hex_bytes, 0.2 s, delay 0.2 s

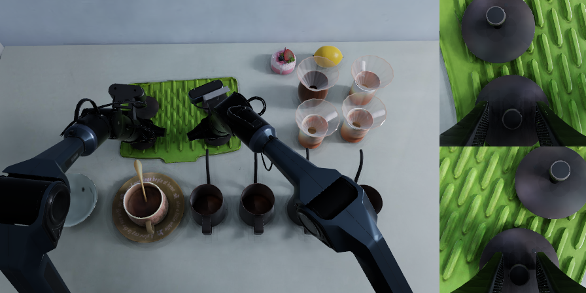R -44 825 464, -18 91 38, 91 0 42, 27. L -234 821 455, 6 91 41, 99 0 -14, 40. Camera 862, -4 90 44, 100 4 0

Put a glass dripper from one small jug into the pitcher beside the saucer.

8158666C081981282EB847CF81E6AB8157B878F988
